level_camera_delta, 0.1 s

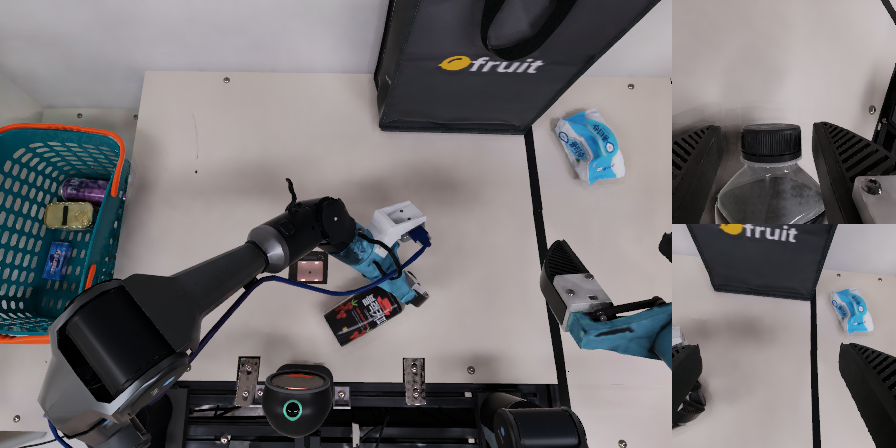R 279 380 77, 1 64 76, 99 -9 6, 94. L 127 675 85, 61 76 -21, 42 -55 -72, 59. Camera 860, 1 96 26, 100 -1 0

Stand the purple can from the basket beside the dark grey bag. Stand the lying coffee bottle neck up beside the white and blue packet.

R497513508499502504500 L486478509500500500501
